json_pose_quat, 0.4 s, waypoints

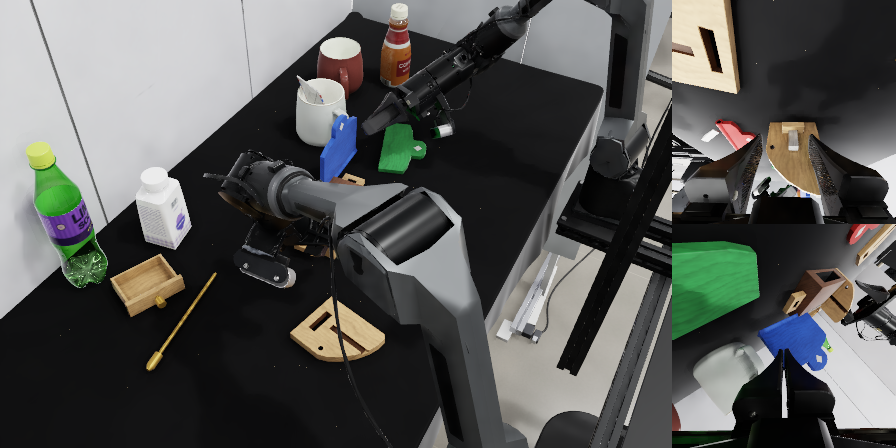R 382 -195 81, 53 74 -43, -42 66 62, 0. L 357 73 64, -1 -46 -89, 100 1 -2, 56. Camera -2 635 787, 33 -61 -72, -88 -48 0
{"right": {"position": [0.382, -0.195, 0.081], "rotation": [0.351, -0.080, 0.841, 0.405], "gripper": 0.000}, "left": {"position": [0.357, 0.073, 0.064], "rotation": [0.164, 0.682, 0.691, -0.173], "gripper": 0.056}}

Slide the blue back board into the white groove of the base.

{"right": {"position": [0.379, -0.208, 0.055], "rotation": [0.332, -0.057, 0.862, 0.379]}, "left": {"position": [0.365, 0.070, 0.063], "rotation": [0.185, 0.671, 0.695, -0.182]}}
